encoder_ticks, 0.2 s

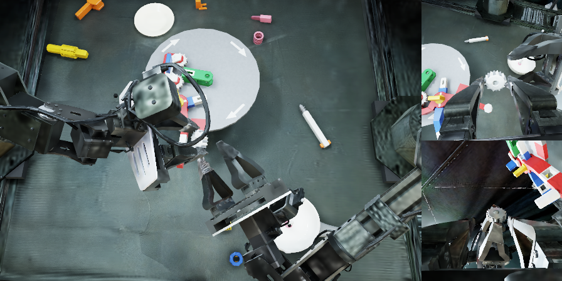R joints 40 28 4 -86 102 -108, -103 -21 241, 88 48 5, -26 57 -78, 46. L joints -22 -5 19 46 38 -69, -80 4 242, 17 -77 -61, -95 -29 10, 34. Camera -263 -23 776, 33 1 -95, 2 -100 0
2503,2367,2099,1074,3211,822,46,1798,1995,2265,2572,2486,1264,34

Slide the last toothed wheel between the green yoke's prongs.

2520,2384,2089,1080,3220,820,47,1798,1995,2265,2572,2486,1264,0
